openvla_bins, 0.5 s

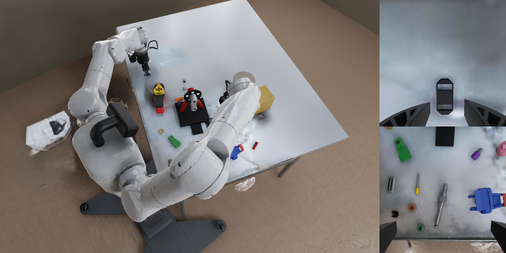R 128 7 998, -17 37 91, 95 -20 25, 89. L -276 -352 1552, 0 50 87, -32 -82 47, 41. Camera 1199, 0 -51 -86

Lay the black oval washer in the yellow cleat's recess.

128 128 128 128 128 128 253 128 131 133 128 128 128 115
